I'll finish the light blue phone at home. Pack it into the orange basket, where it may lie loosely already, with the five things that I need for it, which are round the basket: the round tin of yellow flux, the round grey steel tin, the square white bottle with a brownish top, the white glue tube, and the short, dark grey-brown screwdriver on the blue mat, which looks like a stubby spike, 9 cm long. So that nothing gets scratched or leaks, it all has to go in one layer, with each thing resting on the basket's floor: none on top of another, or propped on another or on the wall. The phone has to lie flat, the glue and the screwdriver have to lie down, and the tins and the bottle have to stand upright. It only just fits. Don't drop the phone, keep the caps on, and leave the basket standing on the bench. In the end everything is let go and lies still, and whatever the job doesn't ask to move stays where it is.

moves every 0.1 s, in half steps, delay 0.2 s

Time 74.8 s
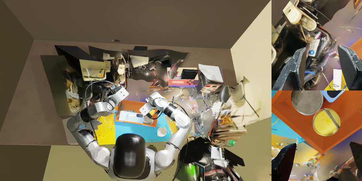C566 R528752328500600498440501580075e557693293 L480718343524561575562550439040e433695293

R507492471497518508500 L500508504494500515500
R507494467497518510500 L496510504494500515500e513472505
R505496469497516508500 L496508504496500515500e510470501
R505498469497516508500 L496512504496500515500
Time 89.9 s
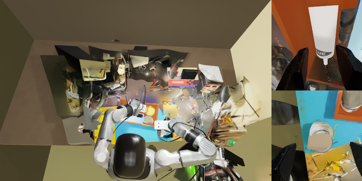C566 R542751296473596499504502600075e577686262 L491771338482594528474523406035e476697303

L504464496
L502464496
L502464496
L504476496
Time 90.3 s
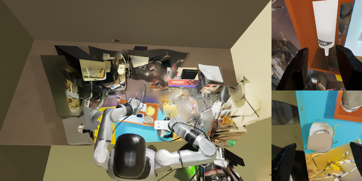C566 R542751296473596499504502600075e577686262 L491766338482594529474523406035e475694303

R500508500 L495484490
R500514500502502500500 L488486483
R502520500 L482482480
R502520500502502498500 L484482478
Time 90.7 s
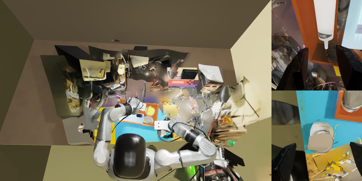C566 R542751296473596499504502600075e577686262 L491761338482594528474523406035e474690303

R502520500 L484482478
R504520502502502498500 L483484476
R504514502 L492488481
R502514502 L490492481
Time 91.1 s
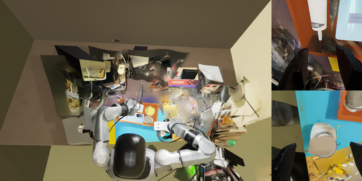C566 R542755295473596499505502600075e577687263 L486758334482594528474523406035e469686303

R500516502 L490494479
R500520502 L483494474e472498501
R500520504 L485494471e472500501
R502518504 L485494473
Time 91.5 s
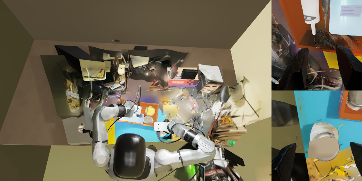C566 R542758295473596499506502600075e577688264 L483757331481594528474523406035e465684302

R502518502 L487494473
R502518502 L485498469
R500520502 L483496470
R500514502 L492498479
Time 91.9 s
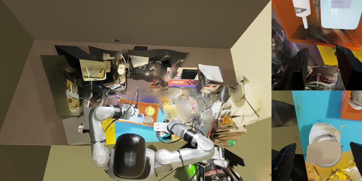C566 R542760295473596499506502600075e577690265 L480756327481594529475524406035e461683302

R500510502 L492498477
R502506502 L491498475
R500508502 L487498469
R500508502 L486500467
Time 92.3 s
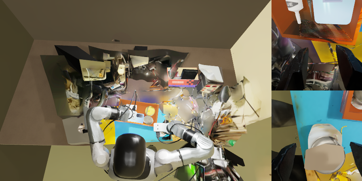C566 R542763295473596500506502600075e577691266 L477756324482594529474524406035e458683302

R500510502 L484500467
R502510502 L484500465
R500510500 L484500465
R500508500 L487502469
